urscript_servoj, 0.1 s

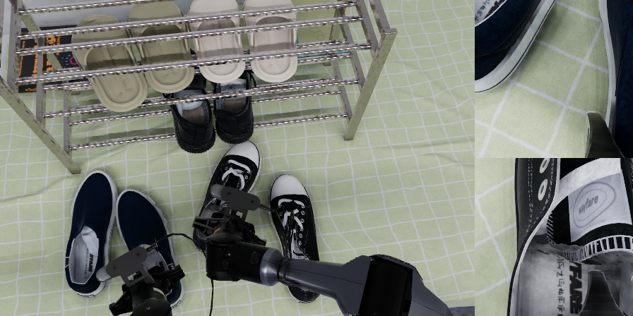R joints 63 123 -90 -35 58 109, 296 50 52, 47 -10 -88, -42 -90 -12, 37. L joints -51 73 -22 52 43 -112, 210 235 52, 50 19 -84, 39 -92 2, 29. Camera 12 75 1017, 41 -5 -91, -13 -99 0
servoj([1.1009, 2.1487, -1.5738, -0.6094, 1.0194, 1.8971]) # right
rq_move(161) # right
servoj([-0.8819, 1.2751, -0.3784, 0.8990, 0.7472, -1.9483]) # left
rq_move(182) # left

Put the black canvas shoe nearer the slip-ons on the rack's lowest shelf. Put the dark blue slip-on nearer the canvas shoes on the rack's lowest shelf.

servoj([1.1394, 2.1097, -1.4785, -0.6299, 1.0498, 1.9049]) # right
rq_move(163) # right
servoj([-0.8696, 1.2763, -0.3598, 0.9104, 0.7188, -1.9609]) # left
rq_move(193) # left
